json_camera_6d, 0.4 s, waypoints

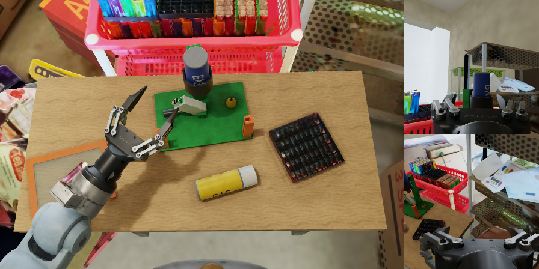R 557 -1 494, -40 -47 79, 86 -48 15, 104. L -77 -65 713, 60 -80 4, 78 57 -25, 75. Camera 1364, -4 -34 -94
{"right": {"position": [0.557, -0.001, 0.494], "rotation": [-0.311, -0.741, -0.595, 0.862, -0.483, 0.152], "gripper": 0.104}, "left": {"position": [-0.077, -0.065, 0.713], "rotation": [-0.177, -0.183, -0.967, 0.779, 0.574, -0.251], "gripper": 0.075}}

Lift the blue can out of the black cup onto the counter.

{"right": {"position": [0.557, -0.001, 0.494], "rotation": [-0.311, -0.741, -0.595, 0.862, -0.483, 0.152], "gripper": 0.104}, "left": {"position": [-0.007, -0.133, 0.715], "rotation": [-0.212, -0.143, -0.967, 0.767, 0.589, -0.255], "gripper": 0.075}}
